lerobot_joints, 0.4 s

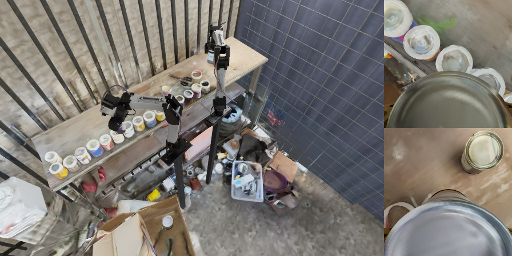R joints -42 116 116 -70 1 0, 345 -523 769, 26 -23 -94, -68 -74 0, 71. L joints 32 83 78 -58 2 2, 298 390 790, 41 23 -88, 49 -87 0, 72. Camera -551 646 1816, 40 -42 -81, -72 -69 0
{"right_j1.pos": -42.0, "right_j2.pos": 116.3, "right_j3.pos": 115.9, "right_j4.pos": -69.5, "right_j5.pos": 0.5, "right_j6.pos": 0.4, "right_grip.pos": 76, "left_j1.pos": 31.7, "left_j2.pos": 82.9, "left_j3.pos": 78.2, "left_j4.pos": -57.8, "left_j5.pos": 1.5, "left_j6.pos": 1.9, "left_grip.pos": 77}

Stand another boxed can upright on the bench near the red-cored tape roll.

{"right_j1.pos": -53.4, "right_j2.pos": 114.8, "right_j3.pos": 106.3, "right_j4.pos": -58.3, "right_j5.pos": 0.5, "right_j6.pos": 0.0, "right_grip.pos": 32, "left_j1.pos": 11.3, "left_j2.pos": 92.1, "left_j3.pos": 90.8, "left_j4.pos": -59.8, "left_j5.pos": 0.9, "left_j6.pos": 0.5, "left_grip.pos": 33}
